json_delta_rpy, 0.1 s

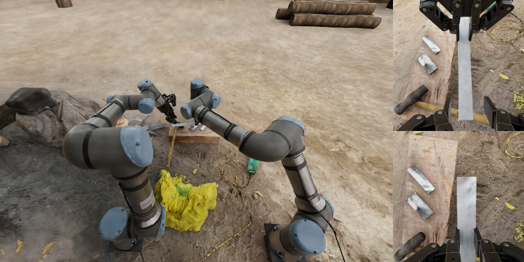R 636 88 311, 0 0 -100, -99 -17 0, 23. L 611 227 354, 8 -43 -90, -98 -17 0, 49. Camera -123 54 1096, 66 3 -75, 6 -100 2

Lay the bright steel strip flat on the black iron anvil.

{"right": {"grip": 0.00}, "left": {"position": {"x": 1.1, "y": -5.6, "z": -2.2}, "rotation": {"roll": -0.5, "pitch": -0.2, "yaw": 0.0}}}
